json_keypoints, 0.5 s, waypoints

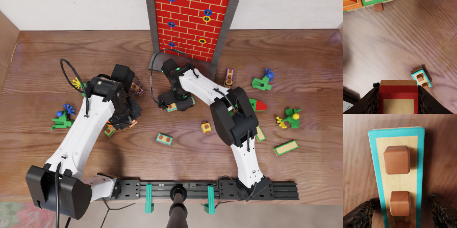R 356 -13 14, -1 0 -100, 95 31 -1, 53. L 234 173 159, 1 -7 -100, 63 -77 6, 31. Camera 0 21 873, 34 1 -94, 0 -100 -1
{"right": {"points": [357.0, -12.3, 134.4, 321.1, -24.2, 14.7, 390.9, -1.2, 14.0]}, "left": {"points": [231.8, 181.0, 279.2, 249.5, 153.5, 161.0, 217.5, 192.8, 158.0]}}

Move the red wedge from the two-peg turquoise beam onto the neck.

{"right": {"points": [356.7, -11.7, 149.6, 337.8, -18.1, 29.5, 377.1, -5.1, 29.7]}, "left": {"points": [231.8, 181.0, 279.2, 246.2, 157.6, 160.7, 220.9, 188.6, 158.3]}}
